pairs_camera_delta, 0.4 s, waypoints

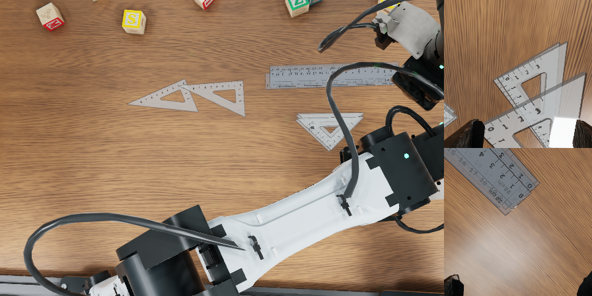R 300 -107 760, 11 12 99, 69 -72 1, 74. L 208 56 762, 13 12 98, 9 99 -13, 55. Camera 851, -11 -13 -99

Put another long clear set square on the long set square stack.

R: position x=+0 y=+0 z=+0 grip=+1 | L: position x=+1 y=+6 z=+39 rotation rx=+0.1 ry=-0.5 rz=-0.4 grip=-4
